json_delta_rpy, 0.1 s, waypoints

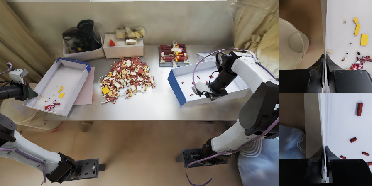R 263 -401 98, -18 17 -97, 98 11 -16, 4. L 390 554 88, 62 -23 -75, -29 -95 5, 4. Camera -1 2 719, 48 -4 -88, -9 -100 -1

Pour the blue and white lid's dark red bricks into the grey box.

{"right": {"position": {"x": -1.6, "y": 1.7, "z": 16.1}, "rotation": {"roll": -0.3, "pitch": -1.5, "yaw": -0.4}, "grip": 0.00}, "left": {"position": {"x": 2.4, "y": -9.0, "z": 24.1}, "rotation": {"roll": -0.7, "pitch": -1.8, "yaw": -1.3}, "grip": 0.00}}
